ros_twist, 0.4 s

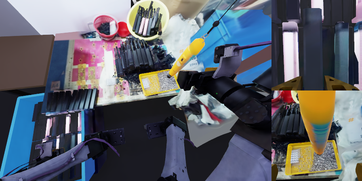R 188 -217 303, 84 -2 -54, -2 -100 1, 93. L -25 473 -127, 39 1 -92, 4 -100 0, 22. Camera 51 36 565, 34 -12 -93, -16 -98 8

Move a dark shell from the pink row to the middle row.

right_twist: {linear: {x: 0.000, y: 0.000, z: 0.000}, angular: {x: 0.00, y: 0.00, z: 0.00}}
right_gripper: {position: 0.093}
left_twist: {linear: {x: -0.001, y: -0.001, z: -0.046}, angular: {x: -0.01, y: 0.00, z: 0.00}}
left_gripper: {position: 0.011}
